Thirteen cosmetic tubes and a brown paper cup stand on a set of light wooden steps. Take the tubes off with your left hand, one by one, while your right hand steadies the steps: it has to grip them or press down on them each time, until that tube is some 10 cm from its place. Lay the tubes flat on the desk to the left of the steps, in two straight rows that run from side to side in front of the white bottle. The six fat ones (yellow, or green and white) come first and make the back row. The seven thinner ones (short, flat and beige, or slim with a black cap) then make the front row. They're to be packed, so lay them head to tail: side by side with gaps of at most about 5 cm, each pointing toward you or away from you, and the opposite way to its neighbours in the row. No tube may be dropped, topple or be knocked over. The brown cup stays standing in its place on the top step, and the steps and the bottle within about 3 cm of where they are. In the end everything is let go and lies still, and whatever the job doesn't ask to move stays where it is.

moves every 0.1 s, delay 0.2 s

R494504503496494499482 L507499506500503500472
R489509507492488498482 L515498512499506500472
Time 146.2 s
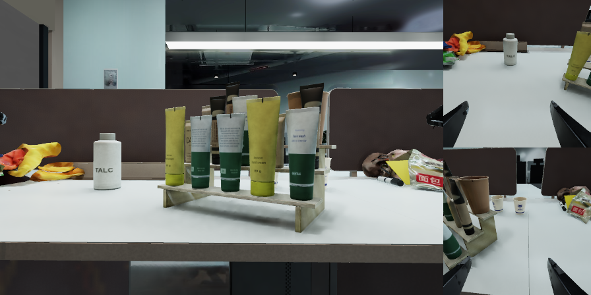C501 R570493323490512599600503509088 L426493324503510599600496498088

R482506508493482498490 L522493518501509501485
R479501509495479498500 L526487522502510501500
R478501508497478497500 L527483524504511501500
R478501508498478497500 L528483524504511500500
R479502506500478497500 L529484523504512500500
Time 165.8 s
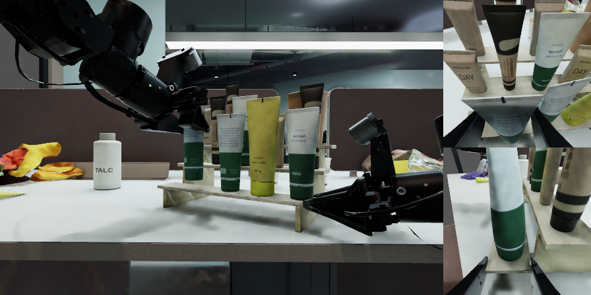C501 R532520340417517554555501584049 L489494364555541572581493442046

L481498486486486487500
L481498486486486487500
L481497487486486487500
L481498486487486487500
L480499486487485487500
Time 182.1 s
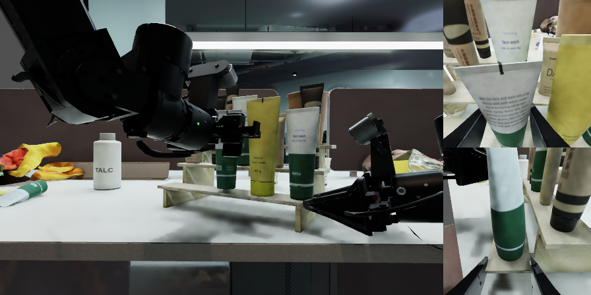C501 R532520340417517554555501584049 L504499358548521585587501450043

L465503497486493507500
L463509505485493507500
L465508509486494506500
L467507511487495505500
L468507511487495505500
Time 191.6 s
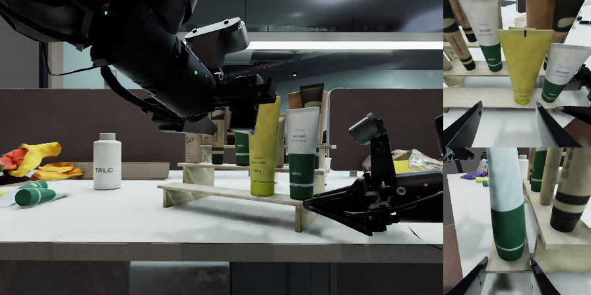C501 R532520340417517554555501584049 L506495339548535580586500449057

L510494501504501497500
L510494502504501496500
L509494502504501496500
L506494501503500497500
L504493500502500497500
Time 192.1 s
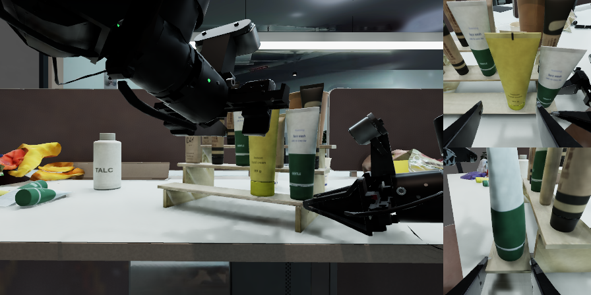C501 R532520340417517554555501584049 L509496339550532581585501448057

L503494501
L502494501
L502494501
L502494501
L502496500
L501498500
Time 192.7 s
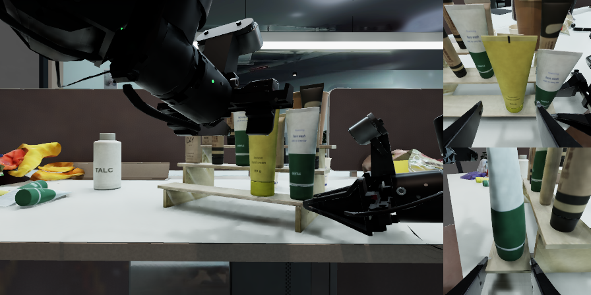C501 R532520340417517554555501584049 L510495340550530581585500447057

hold
hold
hold
L504503508500499501500
L509505515500498501500
L510507518
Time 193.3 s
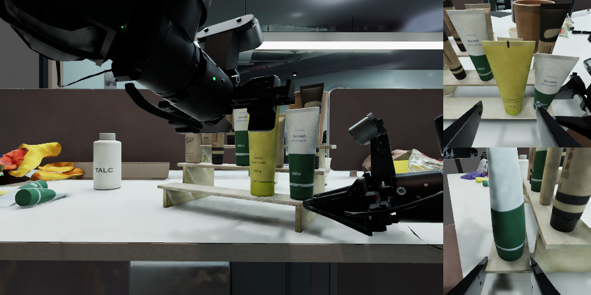C501 R532520340417517554555501584049 L511494340550528581585500447057

L509507517
L506504511500499500500
L506503508
L506503508
L505504509
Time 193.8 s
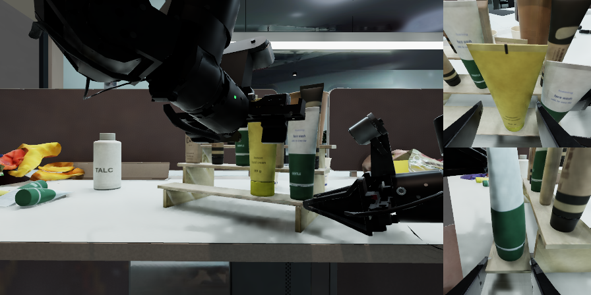C501 R532520340417517554555501584049 L515497347548529583587500450057

L504502507
L503501504
L503500504
L504501506
L504501506
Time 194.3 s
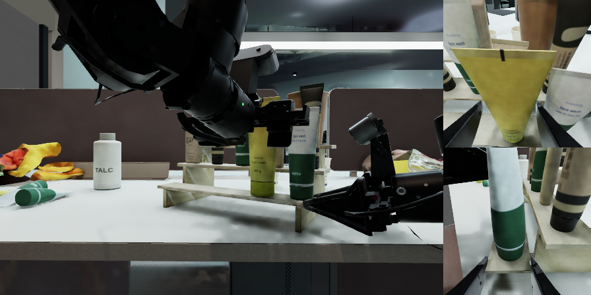C501 R532520340417517554555501584049 L517499350547529583587500450057

L502500503500501500494
L501499500500501500494
L501499500500501500488
L500498500500501500488
L500499500500501500488
